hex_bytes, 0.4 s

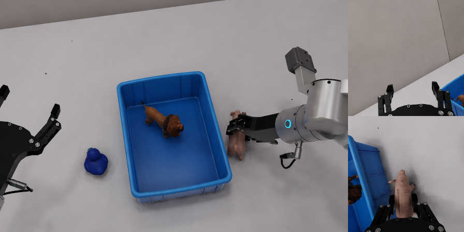R 124 712 402, -44 83 35, 87 49 -9, 30. L -213 533 352, 29 -11 95, 94 22 -26, 72. Camera 750, 0 85 52, 100 0 0

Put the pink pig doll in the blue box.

87F7146728007EE7F4FFF800800800800800800000
